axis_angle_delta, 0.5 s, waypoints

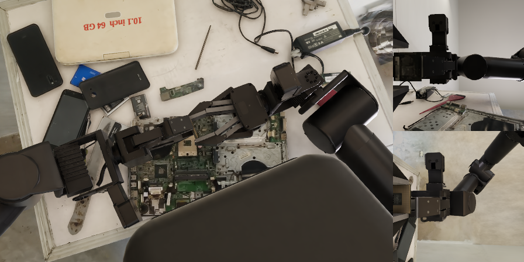R 271 -29 137, 0 100 0, 100 0 0, 36. L 282 -9 136, 0 -100 0, 0 0 -100, 48. Camera 153 19 758, 18 -7 -98, -37 -93 0

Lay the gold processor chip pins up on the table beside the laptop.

right position: -1.6 -12.5 -0.7; rotation: -1.00 0.04 -0.05 27.1; gripper: 3.0
left position: 1.3 11.3 0.0; rotation: 0.72 -0.12 0.68 0.1; gripper: 4.8
